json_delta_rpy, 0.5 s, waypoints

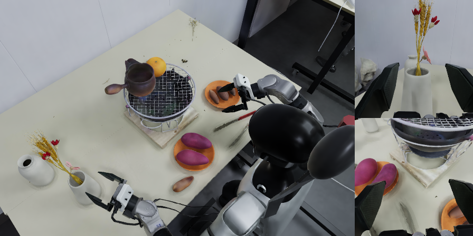R 290 -168 155, 59 68 -44, 75 -66 -1, 82. L 350 337 171, 88 36 29, 38 -92 -1, 62. Camera 14 347 908, 38 -39 -84, -70 -71 1

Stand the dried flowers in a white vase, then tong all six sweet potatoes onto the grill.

{"right": {"position": {"x": -0.1, "y": 0.1, "z": 0.1}}, "left": {"position": {"x": -17.6, "y": -6.5, "z": 8.2}, "rotation": {"roll": 0.3, "pitch": -0.9, "yaw": 0.1}, "grip": 0.76}}
